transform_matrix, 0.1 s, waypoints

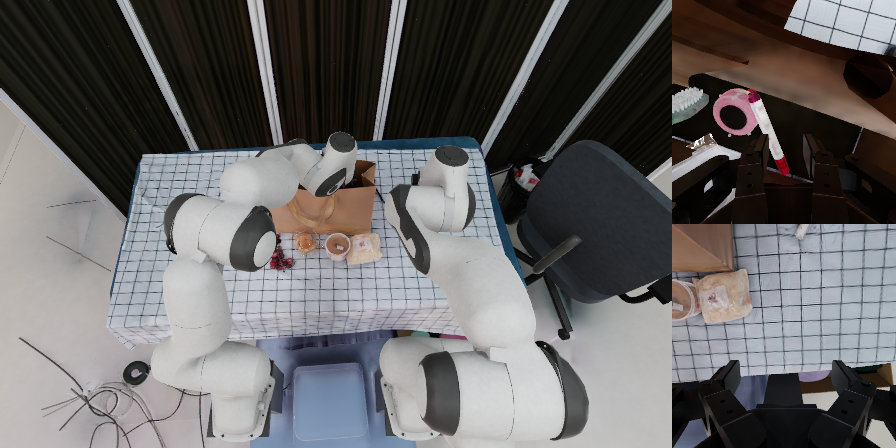R 373 -264 281, 0 0 -100, -3 -100 0, 81. L 578 -28 144, 15 4 -99, 28 -96 0, 32. Camera -128 -19 1227, 48 -1 -88, 0 -100 0
right matrix: 1.000 -0.027 0.002 0.373 -0.027 -1.000 -0.002 -0.264 0.002 0.002 -1.000 0.281; gripper: 0.081
left matrix: 0.949 0.280 0.145 0.578 0.276 -0.960 0.043 -0.028 0.152 -0.001 -0.988 0.144; gripper: 0.032

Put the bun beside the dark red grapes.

right matrix: 1.000 -0.027 0.010 0.374 -0.027 -1.000 -0.002 -0.264 0.010 0.002 -1.000 0.280
left matrix: 0.949 0.281 0.145 0.576 0.277 -0.960 0.046 -0.025 0.152 -0.003 -0.988 0.148
